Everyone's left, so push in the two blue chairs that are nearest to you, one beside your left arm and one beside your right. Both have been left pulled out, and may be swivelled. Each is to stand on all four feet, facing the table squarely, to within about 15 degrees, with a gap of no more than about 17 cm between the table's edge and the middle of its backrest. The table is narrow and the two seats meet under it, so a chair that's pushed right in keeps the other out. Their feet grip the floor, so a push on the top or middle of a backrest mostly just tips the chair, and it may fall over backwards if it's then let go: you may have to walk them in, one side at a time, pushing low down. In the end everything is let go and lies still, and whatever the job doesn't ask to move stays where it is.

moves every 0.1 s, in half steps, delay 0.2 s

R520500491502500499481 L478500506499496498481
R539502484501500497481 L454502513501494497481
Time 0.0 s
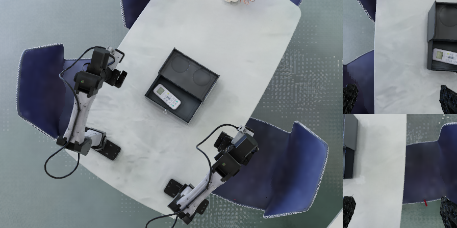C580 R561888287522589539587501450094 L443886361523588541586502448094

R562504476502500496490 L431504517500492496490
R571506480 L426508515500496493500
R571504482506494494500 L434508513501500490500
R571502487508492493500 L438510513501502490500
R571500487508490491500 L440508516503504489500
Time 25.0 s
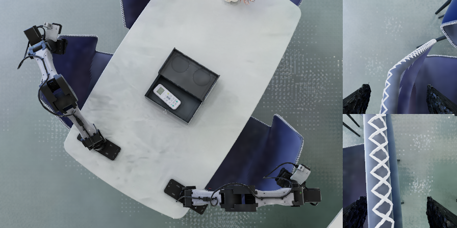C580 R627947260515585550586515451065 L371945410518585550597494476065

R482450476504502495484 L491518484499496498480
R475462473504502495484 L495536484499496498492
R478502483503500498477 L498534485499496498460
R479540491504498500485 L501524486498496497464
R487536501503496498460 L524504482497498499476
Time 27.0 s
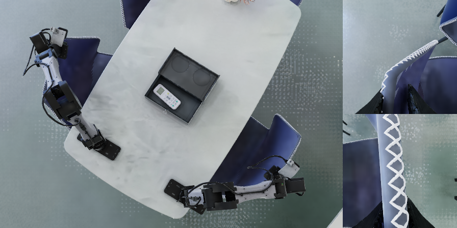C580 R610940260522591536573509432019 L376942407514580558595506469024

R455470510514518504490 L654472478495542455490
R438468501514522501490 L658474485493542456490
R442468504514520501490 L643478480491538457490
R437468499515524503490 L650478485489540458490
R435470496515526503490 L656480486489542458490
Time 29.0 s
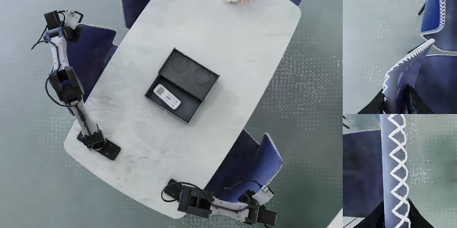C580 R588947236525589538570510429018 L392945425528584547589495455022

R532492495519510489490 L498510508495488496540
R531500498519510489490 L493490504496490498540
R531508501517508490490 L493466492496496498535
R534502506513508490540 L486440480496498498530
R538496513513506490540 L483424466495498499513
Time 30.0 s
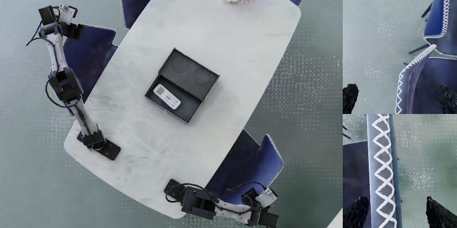C580 R594946239530585543568513428065 L386935425525585547592494461093

R574482564499500494500 L500406440501506497500
R570490557497502495500 L506428443500506496500
R565496552497502495500 L510458453500506496500
R561498546496504493500 L510474462501506495500
R555500540496504493500 L510482466502506496500
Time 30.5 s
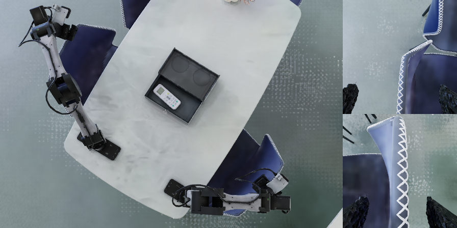C580 R605943254529584546573512433065 L384924420524585546592495462093

R550500531496504493500 L508486470504506495500
R543498522498504492500 L505480476505506497500
R539502515498504492500 L503470482508506498500
R534504515498504492500 L504462486511506498500
R534506515496502493500 L505462485511506498500
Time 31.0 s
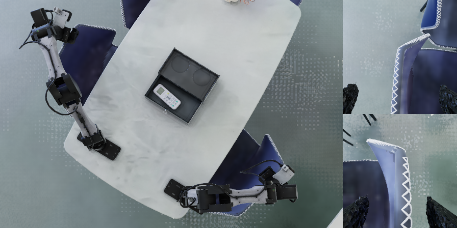C580 R611943260529585545574510433065 L384928417525587543592492462093

R534504515498502492500 L505462485511506498500
R533504513498502492500 L505462485510506497500
R533504513498502492500 L507462484510506497500
R531504514498502492500 L507462484510504497500
R529500511498504492500 L504462484510504497500
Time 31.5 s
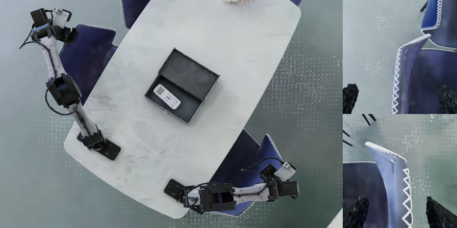C580 R613945263529585544574510434065 L384928417525587543592493461093

R526498506498504492500 L506462483510504497500
R524496502499504494500 L506462483508504498500
R523496500499504494500 L506462483508504498500
R522496501499502494500 L504462484508504498500
R522498501499502494500 L504462484508504498500
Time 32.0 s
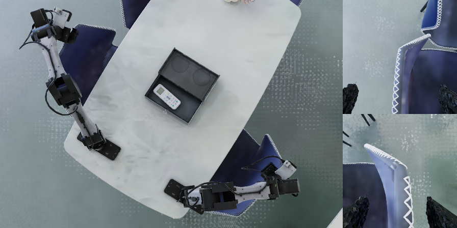C580 R614946264529585544574509433065 L384928417525586544592493461093

R521498500499502494500 L506460483508504498500
R522498501499502494500 L505460485508504498500
R522498501499502494500 L504462484508504498500
R522498501499502494500 L504460484508504498500
R521498500499502494500 L507462484508504498500
R522496501499502494500 L507462484508504498500
R519496501499502494500 L504462484508504498500
R514498501 L504462484508504498500
R514498501 L507462484508504498500
R512498500 L507462484508504498500
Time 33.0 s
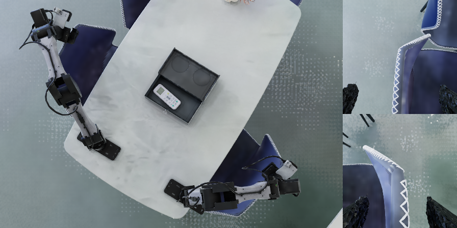C580 R615946264530584544574508433065 L384928417525586544592493461093

R512500500 L507462484508504498500
R512500500 L505462485508504498500
R512498500 L505462485508504498500
R512498500 L505464485508504498500
R512498500 L505472485507504496500
R512500500 L505476485505504497500
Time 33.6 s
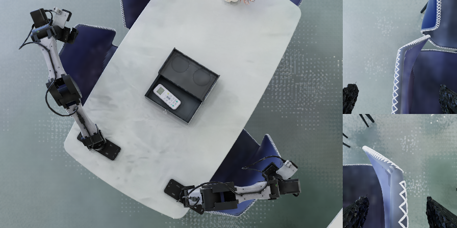C580 R615946264530584544574508433065 L384926417525586545592494461093

R512500500 L505478485505504497500
R510500501 L505478488505504497500
R510500501 L505478488505504497500
R507500500 L505478488505504497500
R508500502 L505478488505504497500
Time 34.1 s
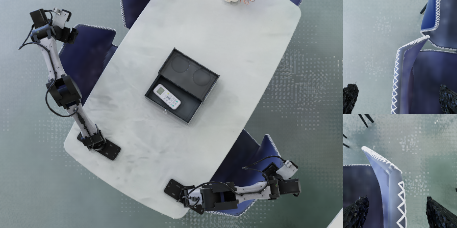C580 R615946264531584544574508433065 L384926417525586545592493461093

R507500500 L505478488505504497500
R507500500 L505478488505504497500
R508500502 L504478486505504497500
R507500500 L503480489503504498500
R507500500 L503484494
R507500500 L504492495
R507500500 L504494495
R507500500 L504494495
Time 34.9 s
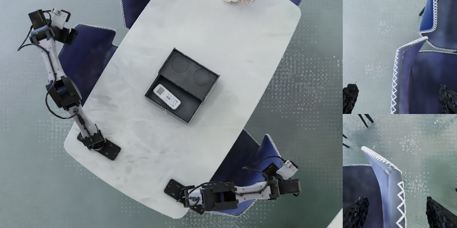C580 R615946264531584544574508433065 L384924416526585546591494460093

R508500502 L504494495
R507500500 L504494495
R505500501 L504496495
R504498502 L504496495
R504498502 L501496495
R506498518499500498477 L501496495
R508500534499500498477 L501496495
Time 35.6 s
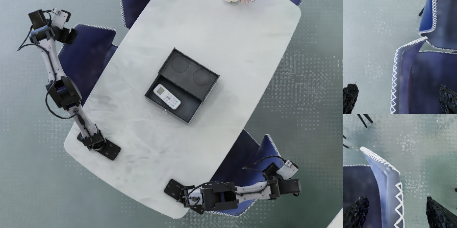C580 R616946264532584544574507433065 L384923416526584547591494460093

R508516530500500500480 L501496495
R507532517500500500492 L501496495
R503526498500502500461 L502496496
R493522492501502502464 L501494497
R464506505499506505480 L502494499
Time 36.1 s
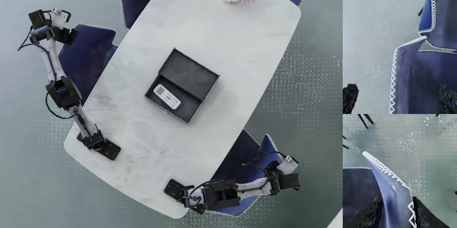C580 R618946269533583545576505435021 L385924416527585546591493459093

R441484518499508505483 L500494500
R421474532501504506483 L500494500
R403466544505500509484 L500494500
R397464546513490511490 L500494500
R394466541523478512490 L500494500
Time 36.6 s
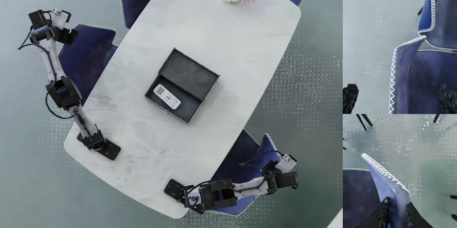C580 R615944271536582544577500436017 L385924415527585546591493459093

R396472532530468515490 L500494500
R395474533537460516490 L500494500
R398476552535456517490 L500494500
R398474575535452517490 L500494500
R399474609533446518490 L500494500
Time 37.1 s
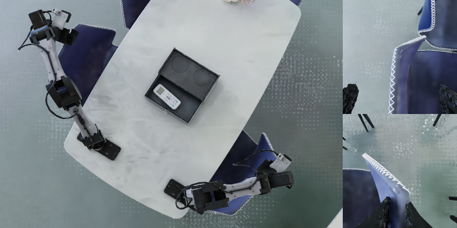C580 R611941269538580546578499437016 L385924415527585546591493459093

R402476605532450519490 L500494500
R403478621530448520490 L500494500
R406482629527448523490 L500496500
R410486633526448524490
R410488635524448525490
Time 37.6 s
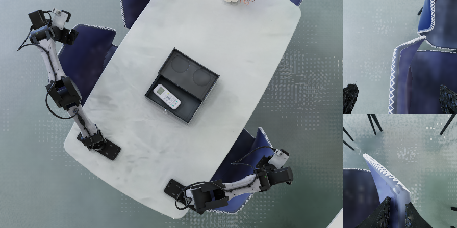C580 R609940279533578552585499447016 L385923415527585546591493459093

R405488631522450526490
R418492603515468526490
R430496575506488527490
R453504546499504526490
R476514526493518527490
